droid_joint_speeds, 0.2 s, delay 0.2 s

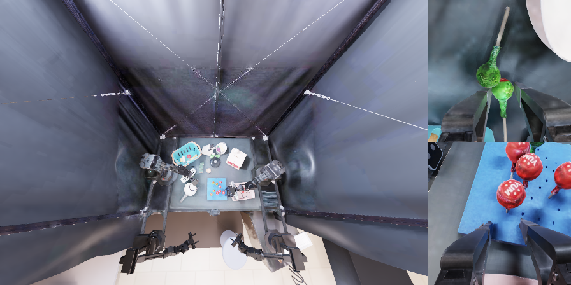R joints 32 8 54 37 -29 -22, -169 -96 30, -17 78 -60, 98 22 1, 31. L joints -9 -5 52 5 49 33, -11 258 16, 9 10 -99, -70 71 1, 27. Camera -252 44 1246, 44 -3 -90, 0 -100 3

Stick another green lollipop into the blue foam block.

[0.00, 0.00, 0.00, 0.00, 0.00, 0.00, 0.51, 0.10, -0.23, -0.13, -0.16, 0.19, 0.14, 0.87]
